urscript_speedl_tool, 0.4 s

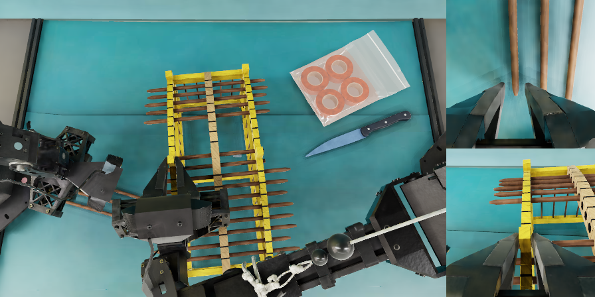R -79 504 132, -11 31 94, 99 5 11, 9. L -280 675 146, 0 100 0, -30 0 -95, 16. Camera 694, -1 96 29, 100 1 0

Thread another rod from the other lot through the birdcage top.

speedl(in_tool([0.000, 0.000, -0.001, 0.00, 0.00, 0.00]), a=5) # right
rq_move(255) # right
speedl(in_tool([0.001, 0.001, 0.011, -0.01, -0.02, -0.01]), a=5) # left
rq_move(185) # left
